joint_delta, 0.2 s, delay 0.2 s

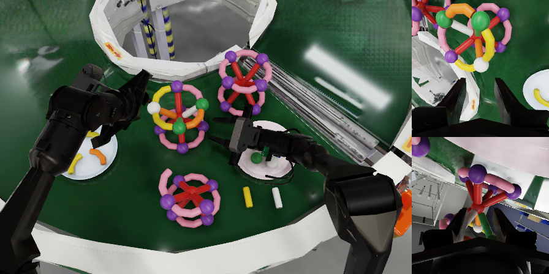R joints 7 122 -63 -72 -56 16, 448 -59 78, 45 84 -31, -87 33 -36, 38. L joints -26 103 -102 0 62 -71, 438 105 222, 48 -20 -85, -61 62 -49, 38. Camera 52 -24 838, 44 -2 -90, -6 -100 -1

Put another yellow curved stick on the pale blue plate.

R507505482525467493501 L482517510476530497499
